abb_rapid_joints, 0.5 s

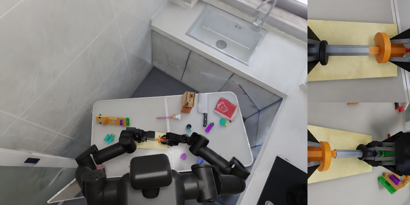R joints 5 -51 35 -118 -8 21 37, 270 -98 79, 13 72 -69, 99 -17 0, 23. L joints -29 34 -70 -117 -32 60 -71, 295 46 71, -5 -23 -97, -99 17 0, 18. Camera 76 -20 1373, 35 -2 -93, -8 -100 0
T_ROB_R: MoveAbsJ [5.4,-51.4,35.2,-117.7,-8.2,21.5,37.1], vmax, fine, tool0;
T_ROB_R: g_MoveTo 22.8;
T_ROB_L: MoveAbsJ [-28.8,34.4,-70.0,-117.3,-32.5,60.3,-71.1], vmax, fine, tool0;
T_ROB_L: g_MoveTo 18.1;

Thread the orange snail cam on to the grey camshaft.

T_ROB_R: MoveAbsJ [4.3,-49.7,36.2,-118.3,-7.2,23.4,37.2], vmax, fine, tool0;
T_ROB_R: g_MoveTo 11.5;
T_ROB_L: MoveAbsJ [-28.9,34.5,-70.1,-117.4,-32.7,60.8,-71.3], vmax, fine, tool0;
T_ROB_L: g_MoveTo 3.5;
